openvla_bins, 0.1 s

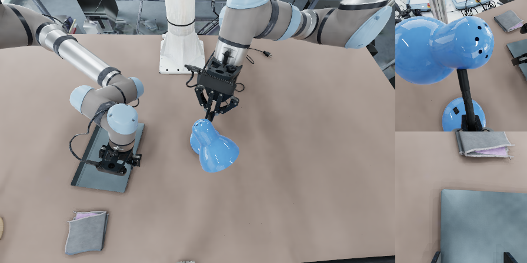R -311 136 669, -36 57 74, -93 -29 -24, 87. L 39 -48 519, -21 73 65, -92 -37 13, 13. Camera 704, 5 -42 -91

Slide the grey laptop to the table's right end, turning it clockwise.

127 128 128 128 128 128 255 127 128 128 128 128 128 0
